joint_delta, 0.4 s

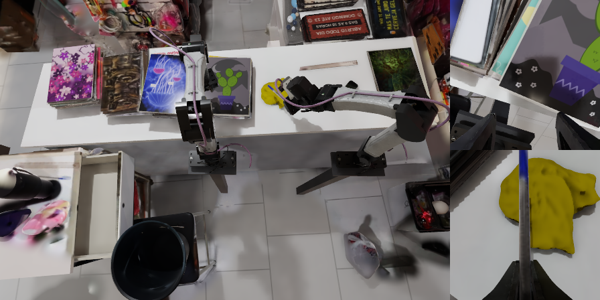R joints 57 91 55 -23 12 14, 234 -7 107, 44 31 -84, 64 -77 5, 8. L joints 5 84 73 -80 1 -21, 240 331 175, -2 -1 -100, 44 -90 0, 46. Camera -250 195 1048, 27 6 -96, 2 -100 -5

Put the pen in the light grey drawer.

R503484514549499501492 L380521545506505327501
